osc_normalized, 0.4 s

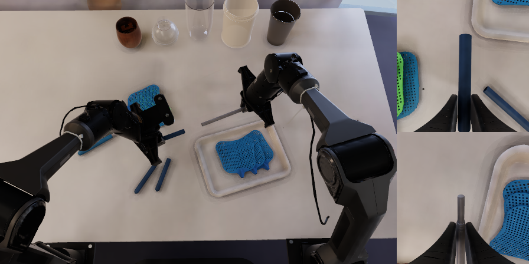R 388 -145 81, 7 20 -98, -91 -38 -14, 8. L 296 89 83, 12 -34 -93, -93 -37 2, 13. Camera 2 -7 858, 38 -1 -93, -1 -100 0

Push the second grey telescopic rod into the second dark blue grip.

[-0.001, 0.000, 0.000, 0.001, 0.000, 0.003, 1.00, 0.013, -0.028, -0.001, 0.001, 0.001, -0.001, 1.00]
